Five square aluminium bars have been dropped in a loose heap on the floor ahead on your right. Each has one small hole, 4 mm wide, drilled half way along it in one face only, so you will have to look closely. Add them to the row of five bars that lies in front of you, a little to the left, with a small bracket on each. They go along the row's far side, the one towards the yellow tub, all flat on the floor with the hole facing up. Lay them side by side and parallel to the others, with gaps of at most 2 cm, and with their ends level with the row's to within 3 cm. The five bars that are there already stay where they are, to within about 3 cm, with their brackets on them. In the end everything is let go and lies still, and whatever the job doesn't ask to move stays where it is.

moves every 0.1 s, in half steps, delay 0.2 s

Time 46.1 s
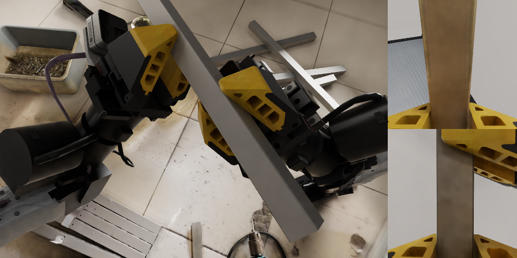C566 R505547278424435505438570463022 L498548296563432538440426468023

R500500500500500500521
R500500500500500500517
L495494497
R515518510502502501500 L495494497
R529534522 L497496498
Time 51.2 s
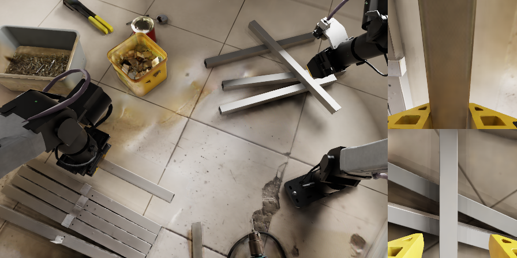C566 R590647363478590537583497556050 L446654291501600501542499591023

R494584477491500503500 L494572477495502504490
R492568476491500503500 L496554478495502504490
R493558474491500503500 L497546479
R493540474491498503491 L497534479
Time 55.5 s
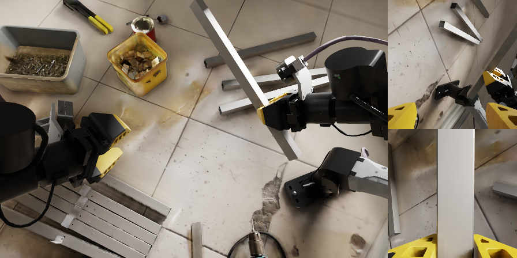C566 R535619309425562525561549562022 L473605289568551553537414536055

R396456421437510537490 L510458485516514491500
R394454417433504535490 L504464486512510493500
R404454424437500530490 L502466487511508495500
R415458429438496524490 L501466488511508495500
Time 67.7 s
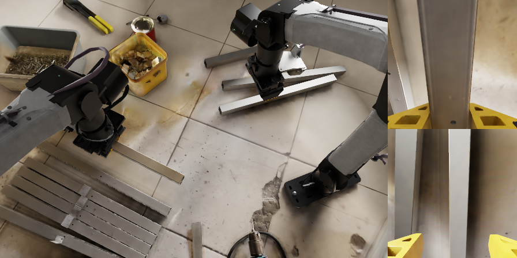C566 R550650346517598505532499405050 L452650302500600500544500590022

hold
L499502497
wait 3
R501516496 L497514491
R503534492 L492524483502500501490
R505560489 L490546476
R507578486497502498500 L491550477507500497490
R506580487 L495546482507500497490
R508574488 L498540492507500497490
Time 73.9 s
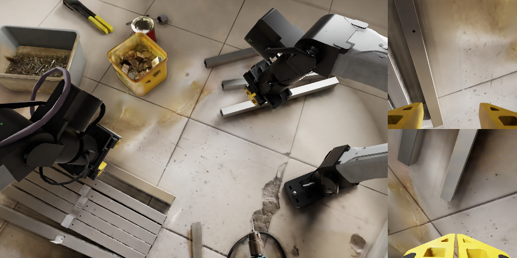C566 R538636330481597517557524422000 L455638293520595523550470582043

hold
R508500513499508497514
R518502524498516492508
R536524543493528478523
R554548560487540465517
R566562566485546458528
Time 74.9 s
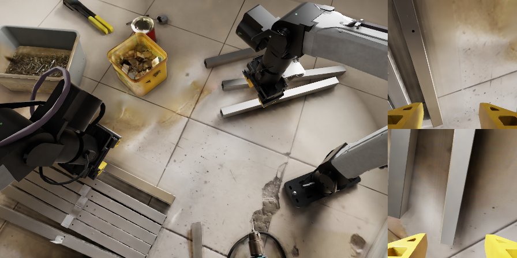C566 R546647341506600507541504409048 L455638293520595523550470582043

R525502519503516488500
R520500513501512491500
R518500509501510491500
R518500509500508493500
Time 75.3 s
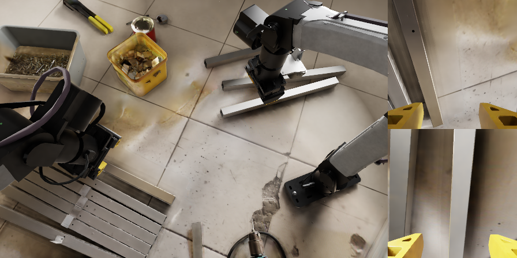C566 R548648343511599507536502407051 L455638293520595523550470582043

R519502508500508493500
R514502507502506494500
R507502504501504496500
R503502502
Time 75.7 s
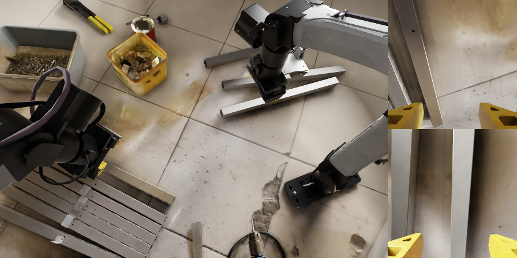C566 R550648344513599507533502406051 L455638293520595523550470582043

hold
hold
hold
R505518496498500499500
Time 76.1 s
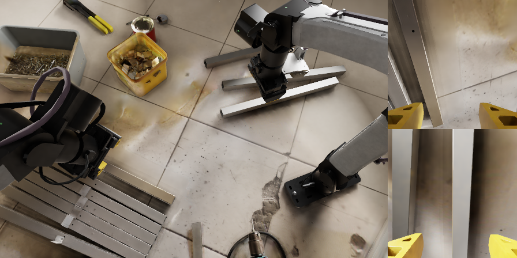C566 R550649345514599507532502405051 L455638293520595523550470582043

R507536493497502498500
R512564489493502496500
R517588485493502493500
R514590486493502493500
R512580486493502496500
R511562488
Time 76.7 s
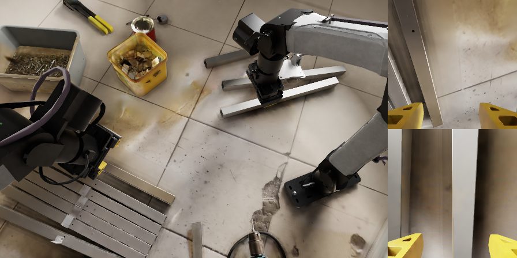C566 R551659345516599505531500405051 L455638293520595523550470582043

R512552486
R510536485497500498490
R508524484497500498490
R507516486497498498495
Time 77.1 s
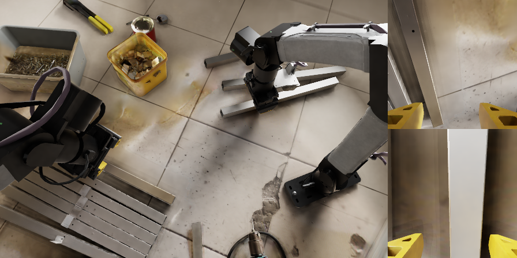C566 R551666345516599505530500405046 L455638293520595523550470582043

R506514487
R506514487
R506514487
R505510489
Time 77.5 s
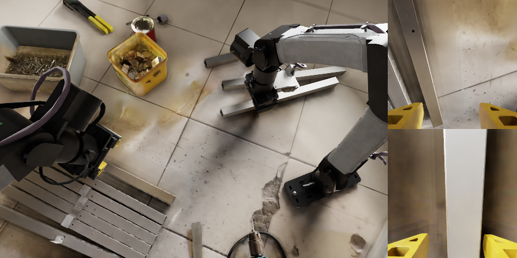C566 R552667345516599505530500405042 L455638293520595523550470582043

R502506494
R501504496
hold
hold
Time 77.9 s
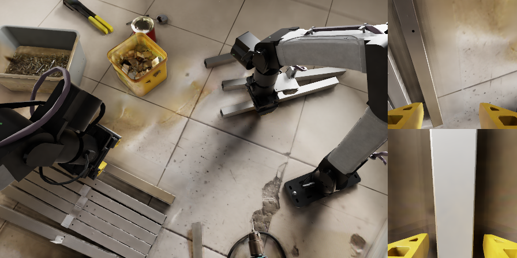C566 R552668343517598504530498405042 L455638293520595523550470582043

hold
hold
R500500500500500500460 L506488499507504497500
R500500500500500500460 L512472496513508492500
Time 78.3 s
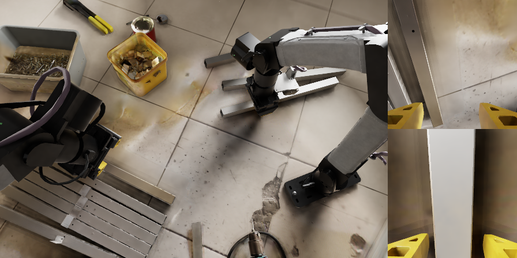C566 R553668343517598504530498405042 L455638293520595523550470582043

R500500500500500500479 L527432489530516477500
R500500500500500500479 L539396478543524464500
R494470506503500502479 L547370462552532455508
R491440511505500503490 L551368457554538455508
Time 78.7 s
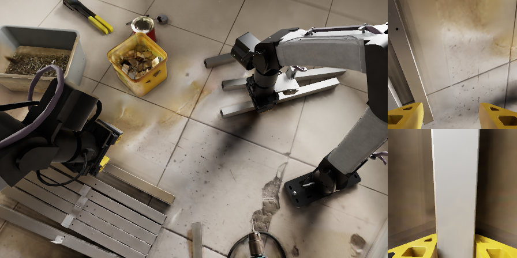C566 R553668343517598504530498405022 L459630295531588535548454574043

R481396507506496509490 L553378454553540456507
R468356508512492515490 L556386453552540458500
R450352478517474533490 L550404454545538465505
R436368445515460546490 L543418454540534469500
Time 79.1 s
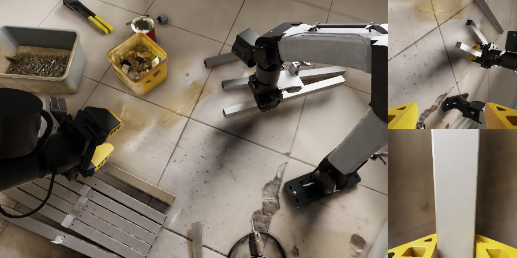C566 R554658342519598501531495405022 L469604292560557555539418542053

R421390416514442558490 L530450462528528480500
R413408403513432564490 L522474467518522488500
R413422393510426564490 L512496475508514496500
R412424391510422564490 L506506480504510501500
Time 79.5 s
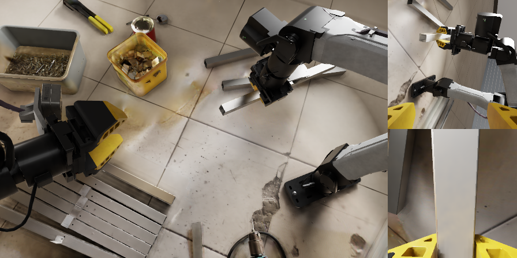C566 R543640332492599514552516416022 L474591289575535556529406520056

R414424387511420563490 L502510482502506501500
R418422385514418562490 L501510484502506501500
R421422384515416560490 L501510484502506501500
R427422383516416562490 L500510486502506501500
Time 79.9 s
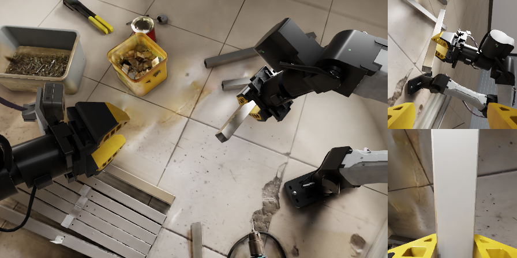C566 R530629317454588513571544445022 L475590288576535555529406519056

R428422384518416560490 L501506488
R434422386519418558490 L500502493
R435428389520420557490 L501500496
R436436390518420556490
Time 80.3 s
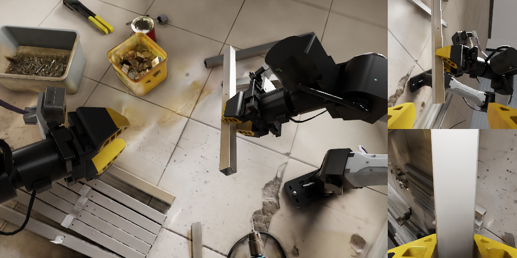C566 R517618302427568498567572481022 L475592287577535553530406518056

R448442402517428550490
R458448412517436543490
R475462430512450532490
R485470444509462523490
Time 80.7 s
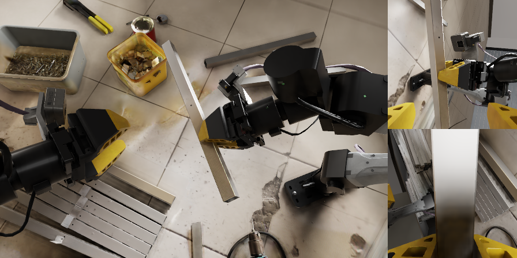C566 R505609289414547477546588510022 L475592286578535553530406518056

R497480462504474515490
R502482472502482511490
R504482479500486507490
R503482481500488507490
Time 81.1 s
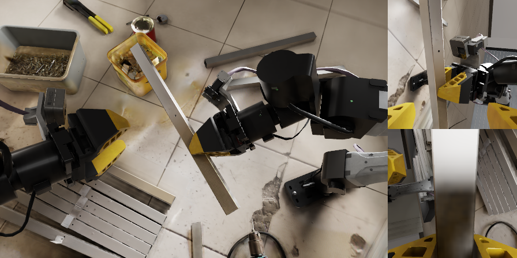C566 R503608285414541469538591518022 L475592286578535553530406518056

R503482481500488507490
R503482481500488507490
R503484485500490507490
R502484489499494504490
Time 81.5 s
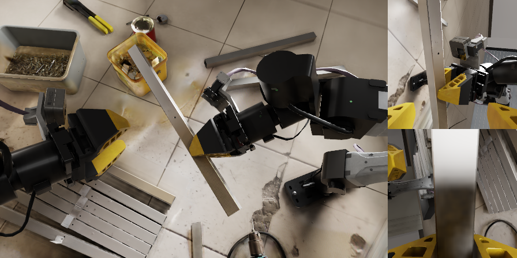C566 R503608284415541467537591519022 L475592286578535553530406518056

R502488494
R501490498
R500490500
R501490503
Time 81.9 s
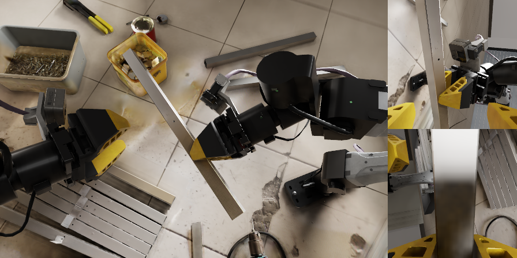C566 R504607282416540464535592519022 L475592286578535553530406518056

R501490503
R499490502
R499490502
R499490502
R501494503
R502498501
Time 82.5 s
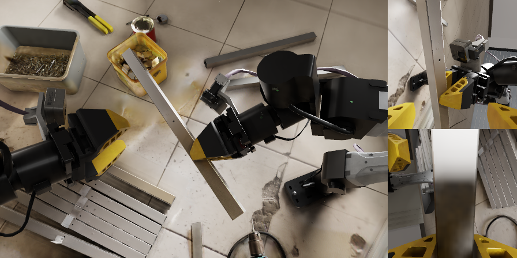C566 R503606282415539464534592519022 L475592286578535553530406518056

hold
hold
hold
R497506505506502492490 L501508517496496507500
